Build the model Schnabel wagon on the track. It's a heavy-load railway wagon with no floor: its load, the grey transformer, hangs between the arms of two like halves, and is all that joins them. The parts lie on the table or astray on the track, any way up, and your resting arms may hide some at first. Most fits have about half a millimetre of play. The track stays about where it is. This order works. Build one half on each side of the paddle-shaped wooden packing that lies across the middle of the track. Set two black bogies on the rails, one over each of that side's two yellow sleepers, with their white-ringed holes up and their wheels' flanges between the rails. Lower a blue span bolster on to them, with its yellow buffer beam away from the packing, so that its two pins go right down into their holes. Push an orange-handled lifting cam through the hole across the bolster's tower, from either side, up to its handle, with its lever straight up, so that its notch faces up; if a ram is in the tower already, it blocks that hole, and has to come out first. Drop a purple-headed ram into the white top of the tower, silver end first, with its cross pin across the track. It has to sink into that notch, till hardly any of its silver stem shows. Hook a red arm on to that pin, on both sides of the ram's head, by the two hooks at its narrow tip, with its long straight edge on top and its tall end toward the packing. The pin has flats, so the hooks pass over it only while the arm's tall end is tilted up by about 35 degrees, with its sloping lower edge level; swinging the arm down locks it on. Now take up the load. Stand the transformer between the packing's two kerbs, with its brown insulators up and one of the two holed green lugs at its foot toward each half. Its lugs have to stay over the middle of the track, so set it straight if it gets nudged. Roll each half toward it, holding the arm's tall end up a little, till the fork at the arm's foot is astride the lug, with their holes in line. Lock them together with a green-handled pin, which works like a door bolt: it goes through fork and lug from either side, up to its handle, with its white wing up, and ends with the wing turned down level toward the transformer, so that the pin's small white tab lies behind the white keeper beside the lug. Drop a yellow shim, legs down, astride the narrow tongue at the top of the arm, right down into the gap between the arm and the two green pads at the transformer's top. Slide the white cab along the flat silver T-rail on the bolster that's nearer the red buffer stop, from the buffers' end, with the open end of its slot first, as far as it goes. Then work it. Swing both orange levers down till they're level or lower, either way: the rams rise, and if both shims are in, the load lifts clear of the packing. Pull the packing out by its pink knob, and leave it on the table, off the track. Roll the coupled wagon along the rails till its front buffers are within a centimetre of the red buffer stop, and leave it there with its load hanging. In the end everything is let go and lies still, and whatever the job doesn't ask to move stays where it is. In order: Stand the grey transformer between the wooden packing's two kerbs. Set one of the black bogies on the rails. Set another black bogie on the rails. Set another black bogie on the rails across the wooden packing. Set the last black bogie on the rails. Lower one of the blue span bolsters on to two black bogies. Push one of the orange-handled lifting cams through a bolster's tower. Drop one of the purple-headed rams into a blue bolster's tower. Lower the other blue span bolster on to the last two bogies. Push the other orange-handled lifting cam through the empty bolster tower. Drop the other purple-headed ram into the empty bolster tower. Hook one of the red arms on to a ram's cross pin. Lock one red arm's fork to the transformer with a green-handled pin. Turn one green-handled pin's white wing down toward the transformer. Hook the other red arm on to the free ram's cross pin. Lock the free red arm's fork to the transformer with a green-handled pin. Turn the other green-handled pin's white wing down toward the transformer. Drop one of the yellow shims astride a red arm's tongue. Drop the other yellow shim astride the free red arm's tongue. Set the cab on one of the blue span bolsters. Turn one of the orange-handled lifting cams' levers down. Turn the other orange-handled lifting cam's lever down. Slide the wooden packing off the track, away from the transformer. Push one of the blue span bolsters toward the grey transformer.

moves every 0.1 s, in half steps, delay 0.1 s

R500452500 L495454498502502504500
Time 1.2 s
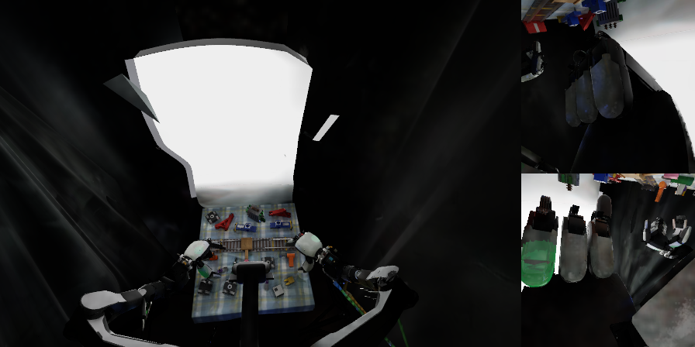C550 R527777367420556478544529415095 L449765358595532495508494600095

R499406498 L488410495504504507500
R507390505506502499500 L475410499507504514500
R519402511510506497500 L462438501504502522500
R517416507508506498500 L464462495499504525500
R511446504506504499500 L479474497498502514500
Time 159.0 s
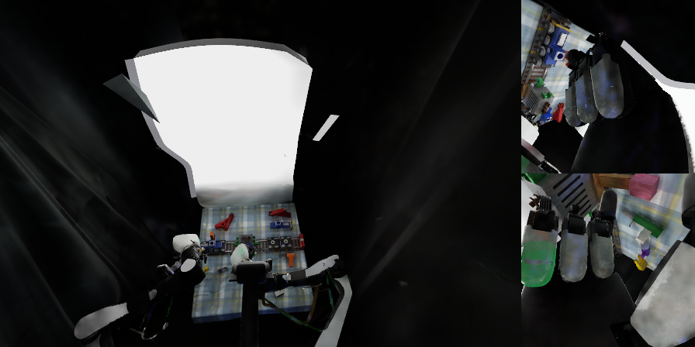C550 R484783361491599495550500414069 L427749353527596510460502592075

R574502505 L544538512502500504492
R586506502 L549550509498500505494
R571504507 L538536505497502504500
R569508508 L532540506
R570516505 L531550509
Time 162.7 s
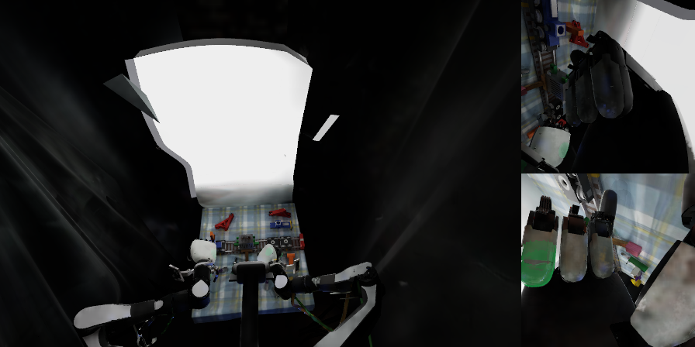C550 R508787361492600495550500414068 L433753353513597520498480598088

L474496488503506505506
L477498489503506505505
L480496492504506503500
L479498490502506504500
L480498492502504504500
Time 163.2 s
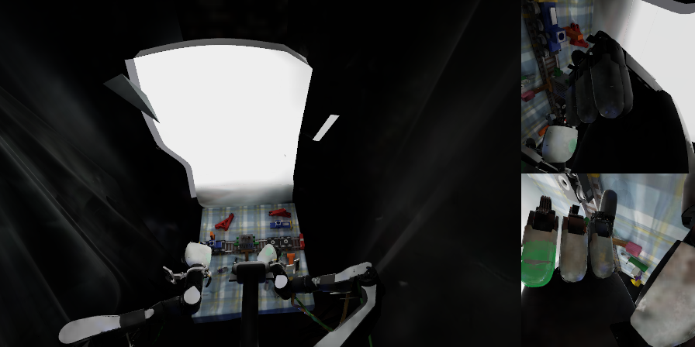C550 R508787361492600495550500414068 L429752351512597522505477597089

L486498494
L491498496
L496498497
L499500498
hold
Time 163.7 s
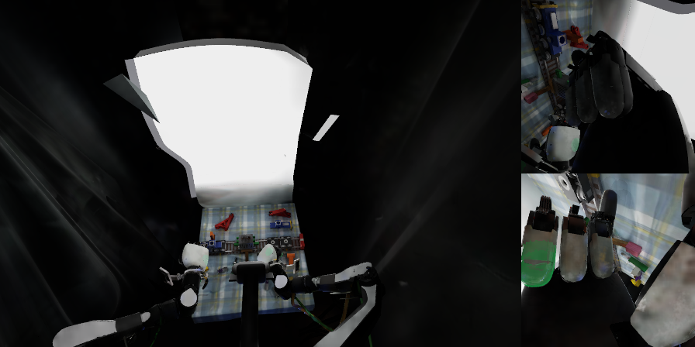C550 R508787361492600495550500414068 L427752350511597522506477597089

hold
R475484499499500503500 L490498516494504496500
R450466498498500505500 L479498530488506490500
R432456498498500510500 L470492544490502485500
R420468495496502513500 L464490545490502485500
R415480495493502513500 L468492543487502484500
R422486496495502512500 L475492539490502485500
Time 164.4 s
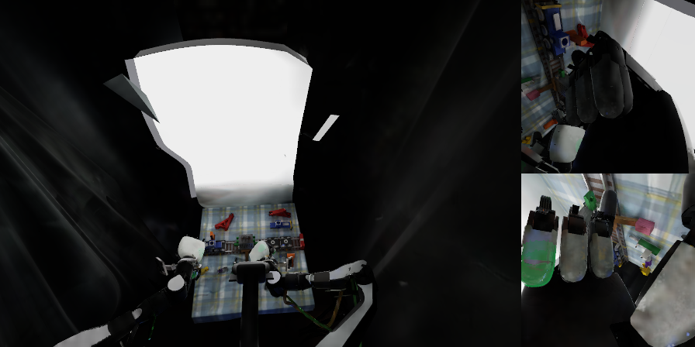C550 R496780361485599492548500412068 L423753356521598508511490599090

R420490497495502512500 L481490538493502486500
R418496496493504513500 L484494535494504487500
R417498495493502513500 L487494533494504487500
R416500493496502513500 L487494531492504488500
R414504494494502514500 L487494533491502487500
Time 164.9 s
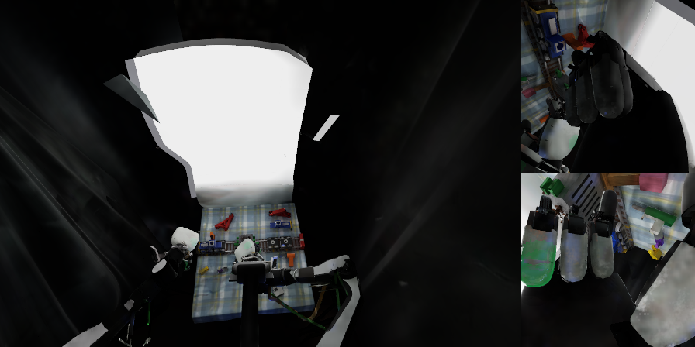C550 R479779361474596488544501410068 L418752363529596498515497599090

R420506493495502512500 L487494531494500487500
R420512493495500512500 L491496522498500492500
R420518493494500510500 L496496511
R428520494496500509500 L502498504
R447514493496500506500 L504498503
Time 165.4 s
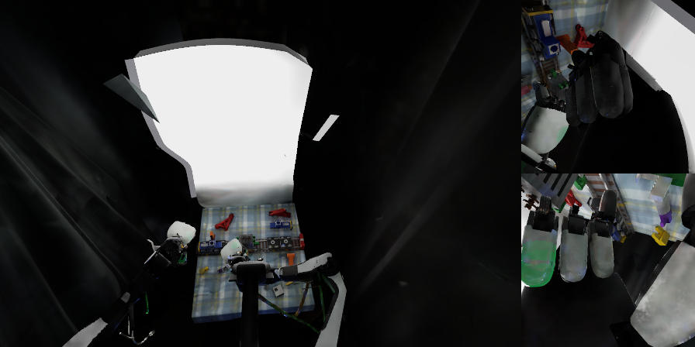C550 R463782361465592484542500409068 L416752367534594496515499599090

R461516493
R467520496497500504500
R470524495
R475522495
R479518493498500501500
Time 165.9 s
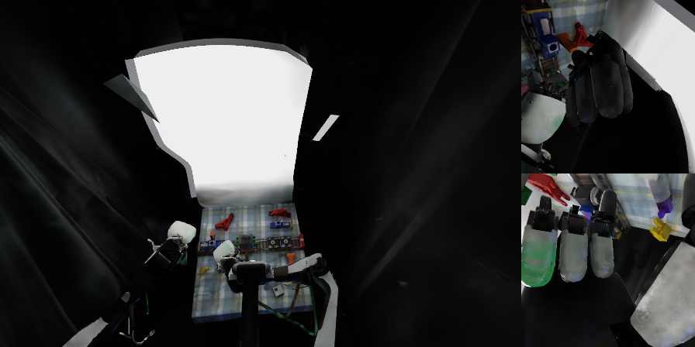C550 R456785360463591483542500409068 L417752367534594496515499599090

R481514494
R485514496
R485512496499500503500
R485512496
R487510496
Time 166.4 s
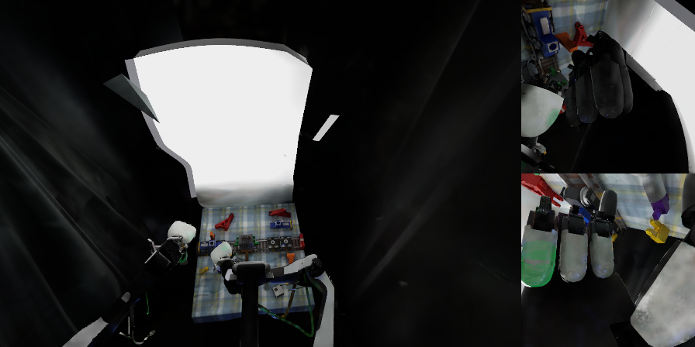C550 R452788360461590483541501409068 L417752367534594496515499599090

R491508496
R494504496
R498504496
hold
hold
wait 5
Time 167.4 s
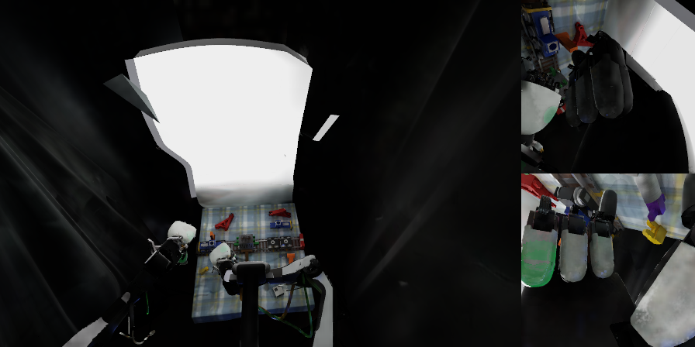C550 R451789360461590483541500409068 L417752367534594496515499599090

hold
R509454504499500498500
R520408508498500496500
R529378517495500494506
R545378527495502489506
R563396527487504484512
R575408530482504478512
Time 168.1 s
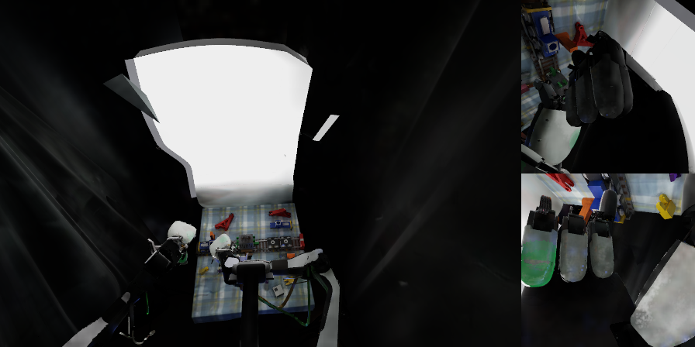C550 R459767361472593476543490410070 L417752367534594496515499599090

R575430530482504478518
R572448531483504479515
R559464524485504483511
R561474523486504485514
R565480523487502482512
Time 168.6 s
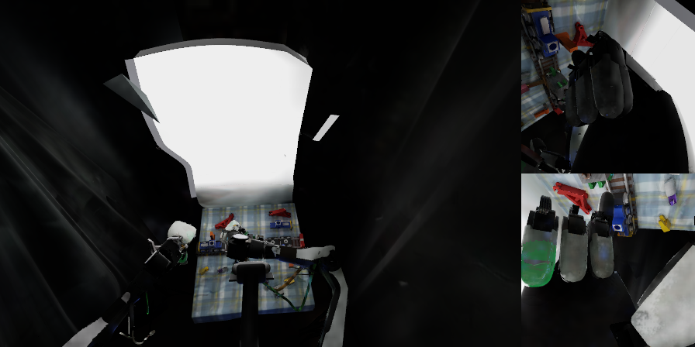C550 R474756366490592463541469414084 L417752367534594496515499599090

R568482524487502482510
R544488516493504490507
R536492513496504496505
R535496512496500496505
R537496511496502496500
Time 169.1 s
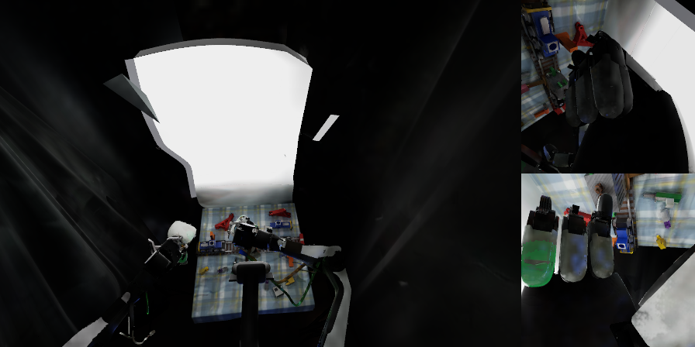C550 R485754369499590456538460417089 L417752367534594496515499599090

R535496512
R528494511498502496500
R522496509
R519496506499500498500
R519496506497500499500
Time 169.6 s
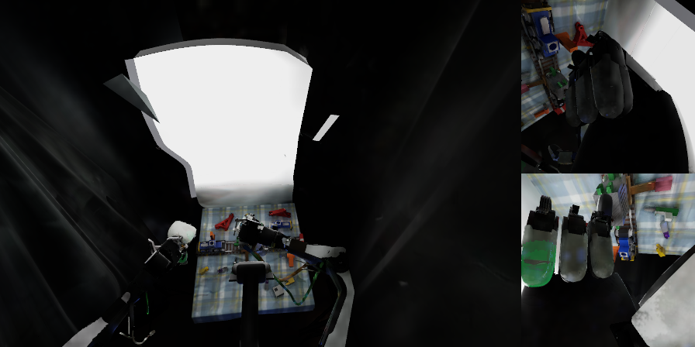C550 R491754371502589455536457417090 L417752367534594496515499599090

R519496506
R517496507499502498500
R513496507
R506496504
R504496503
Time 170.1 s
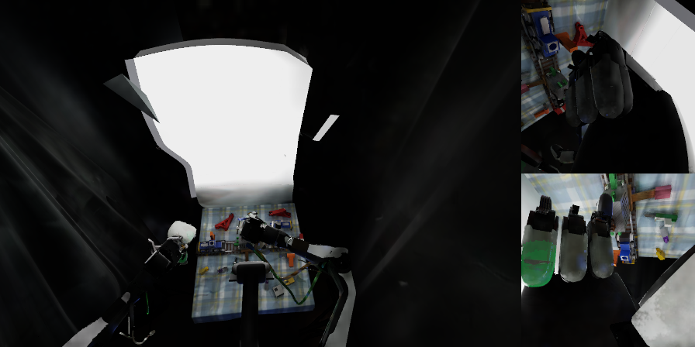C550 R493753372503589454535456417090 L417752367534594496515499599090

R503496501
R503496501
R503496501
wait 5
L528504488500492496496
L555506477501484493500
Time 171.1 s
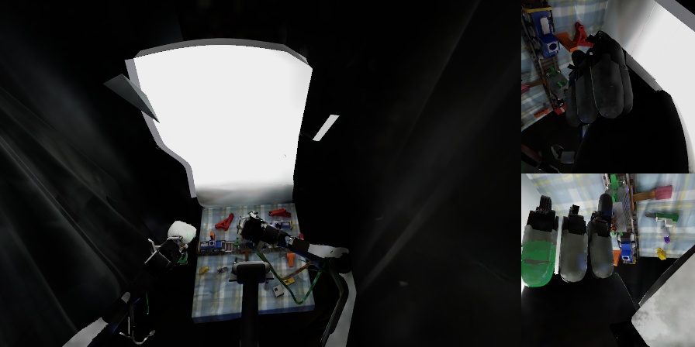C550 R494753372503589454535456417090 L417751367537593498511498599090

L548508476501492497500
L549514478502490495492
L548516480504478489492
L548528476504474489487
L558536473504474485491
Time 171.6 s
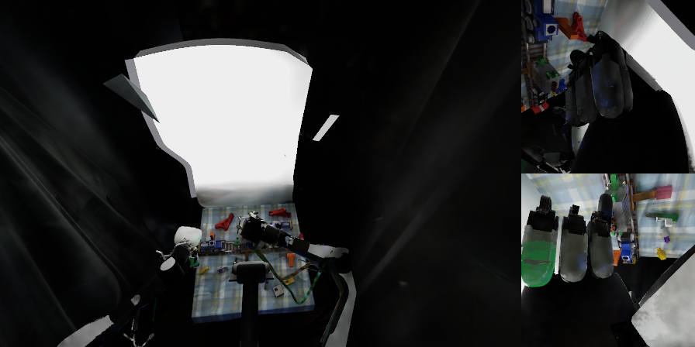C550 R494753372503589454535456417090 L429753363547588510491493599081

L555552472502474486486
L550564475503474487490
L534552479500484496493
L527558482497490499500
L526566489502486495500
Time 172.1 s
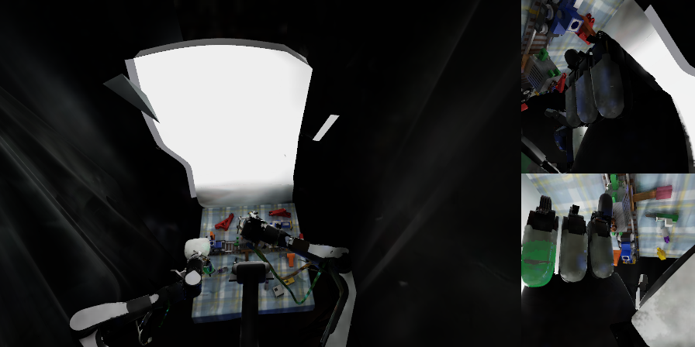C550 R494753372503589454535456417090 L440764359554581523471492595068

L523578488500486496500
L516560487497492499500
L512548492
L507542496500498500500
L503544496
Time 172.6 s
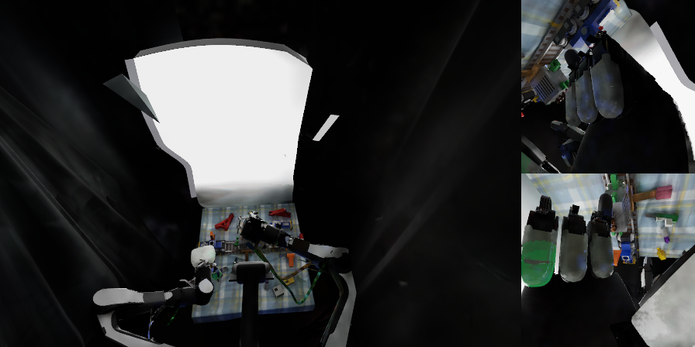C550 R494753372503589454535456417090 L443777358555578529463492592068

L504538496
L504530496
L503524496500500500500
L501522497
L501520497
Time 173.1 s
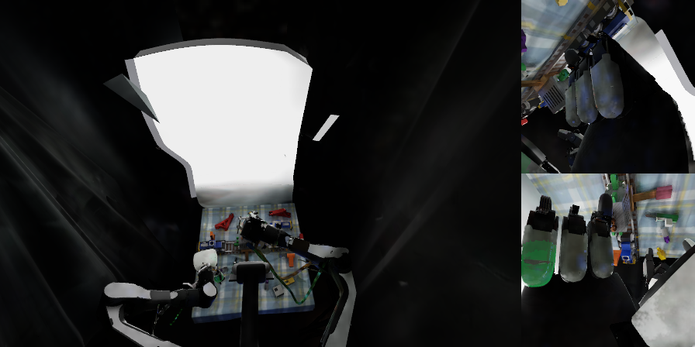C550 R494753372503589454535456417090 L444783357555578529462493592068

L501520497500498500500
L501518497
L499514498
L499508498
hold
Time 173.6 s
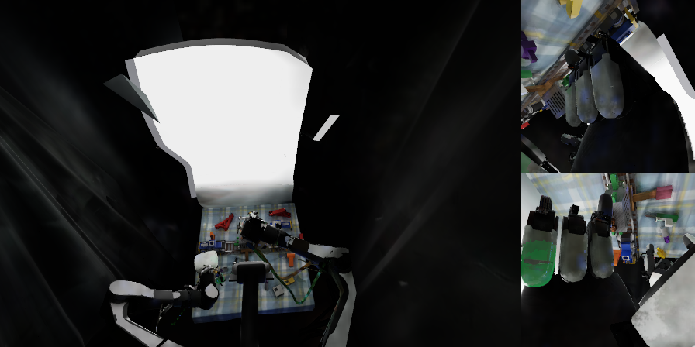C550 R494753372503589454535456417090 L444786357555578529461493592068

hold
hold
L502500499498502501481
L504496496497502499481
L504504498499502498470
L501512502500502500480
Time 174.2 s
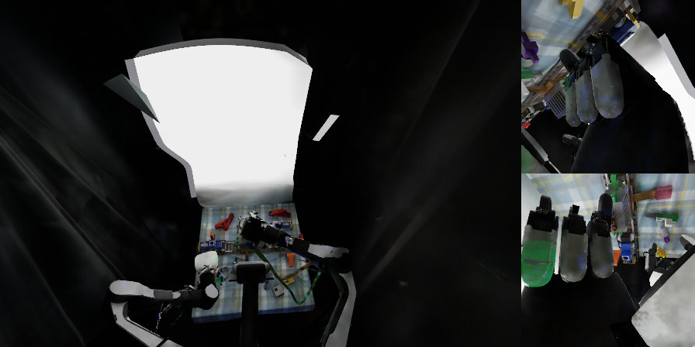C550 R494753372503589454535456417090 L445786357556578528462494592045

L498514501500500500488
L500514500500500500491
L500516500500500500494
L500518500
L497518499
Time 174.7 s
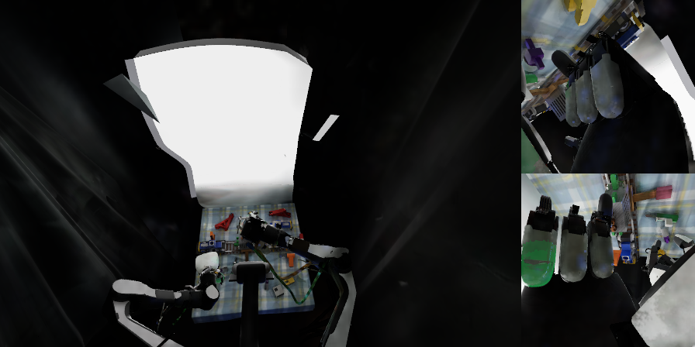C550 R494753372503589454535456417090 L445790357556578528462494592029

L497518499
L499512498
L499506498
hold
hold
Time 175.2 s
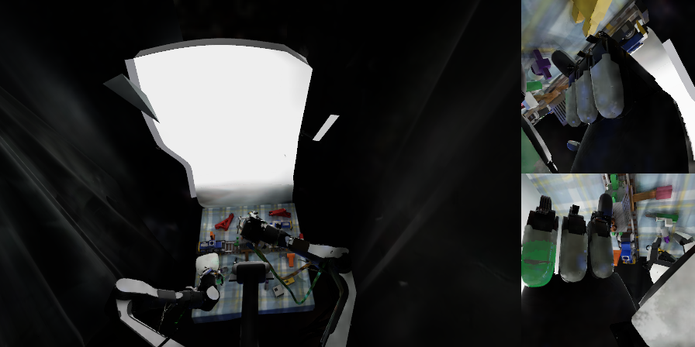C550 R494753372503589454535456417090 L445792357556578528462494592029

hold
L500500500501500502473
L500500500501500502473
L500500500500500500483
L500500500500500500493
L498500501500500500493
